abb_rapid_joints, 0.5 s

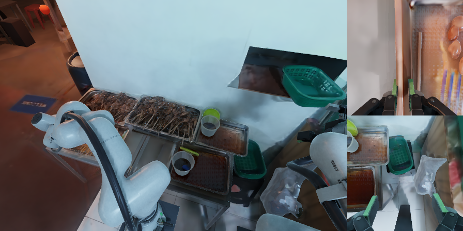R joints -3 -62 -8 -161 -4 126 -4, 348 -322 484, 46 0 -89, -2 -100 -1, 91. L joints 57 66 19 -70 -48 135 98, 306 962 32, 29 3 -96, 3 -100 -3, 20. Camera -154 82 1055, 63 19 -75, 29 -96 0
T_ROB_R: MoveAbsJ [-3.5,-62.0,-7.9,-160.6,-3.5,126.0,-4.0], vmax, fine, tool0;
T_ROB_R: g_MoveTo 90.5;
T_ROB_L: MoveAbsJ [56.6,66.4,18.7,-70.1,-47.7,135.2,98.2], vmax, fine, tool0;
T_ROB_L: g_MoveTo 20.3;

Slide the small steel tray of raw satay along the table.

T_ROB_L: MoveAbsJ [55.7,60.6,17.8,-77.8,-47.3,133.9,101.5], vmax, fine, tool0;
T_ROB_L: g_MoveTo 0.0;
